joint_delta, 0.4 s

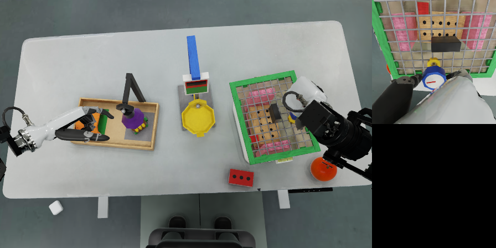R joints 99 -53 -18 107 -99 36 -17, 413 -268 134, 5 -25 -97, 98 17 1, 39, tips 32 95 226, 41 153 226, 11 109 168, -6 123 161, -22 138 155. L joints -35 75 -36 -95 48 -26 -18, 345 220 202, -12 -94 -33, 88 6 -48, 59, tips -48 83 231, -57 161 227, -16 105 170, 1 120 164, 17 134 159. Camera 160 -10 869, 29 5 -96, 1 -100 -5

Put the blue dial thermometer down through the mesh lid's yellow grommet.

R485507495499497489488483t500500500i500500500l500500500 L500500500500500500500503t500500500i500500500m500500500
